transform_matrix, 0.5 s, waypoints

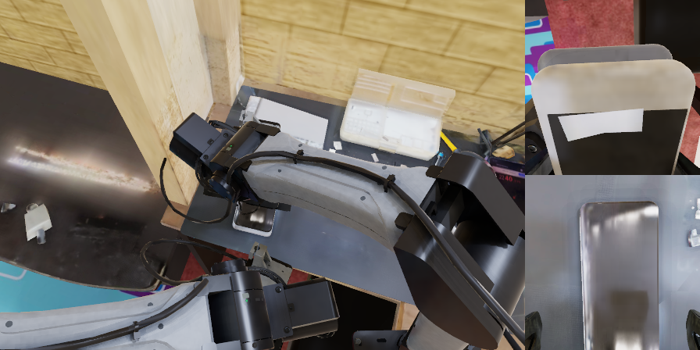R 273 24 72, 36 -8 -93, -22 -97 0, 94. L 35 38 85, 0 0 -100, -41 -91 0, 60. Camera 0 15 703, 42 -1 -91, -2 -100 0
right matrix: 0.904 -0.225 0.364 0.273 -0.208 -0.974 -0.085 0.024 0.374 0.001 -0.928 0.072; gripper: 0.094
left matrix: 0.913 -0.407 0.003 0.035 -0.407 -0.913 0.004 0.038 0.002 -0.005 -1.000 0.085; gripper: 0.060

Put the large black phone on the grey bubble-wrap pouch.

right matrix: 0.914 -0.209 0.348 0.282 -0.187 -0.978 -0.095 0.015 0.360 0.022 -0.933 0.036; gripper: 0.093
left matrix: 0.914 -0.407 0.004 0.035 -0.407 -0.914 0.002 0.038 0.002 -0.004 -1.000 0.085; gripper: 0.020
